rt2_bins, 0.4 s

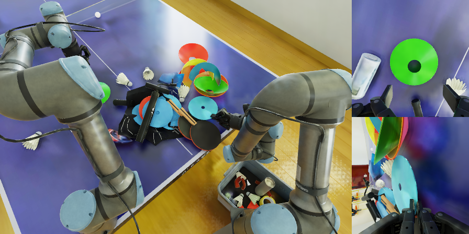R 495 -162 46, 49 72 -49, -27 -40 -87, 7. L 636 507 184, -1 -1 -100, 90 -43 -1, 88. Camera -102 -10 922, 55 4 -83, 7 -100 0

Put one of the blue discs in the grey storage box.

0 106 94 172 128 129 128 254 128 128 128 128 128 128 0
